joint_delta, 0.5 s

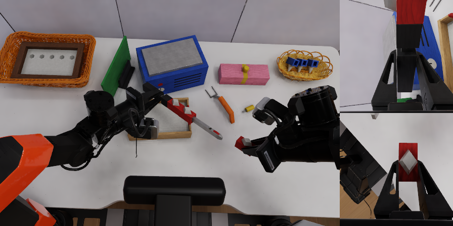R joints 26 80 -81 64 22 -12, 188 -173 197, 20 51 -83, 70 -67 -24, 20. L joints -38 98 -37 -49 -10 76, 337 41 148, 65 -71 -27, -40 -3 -91, 22. Camera 18 8 744, 41 0 -91, 4 -100 2

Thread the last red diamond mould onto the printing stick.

R575529415548468581480 L500500500500500500478
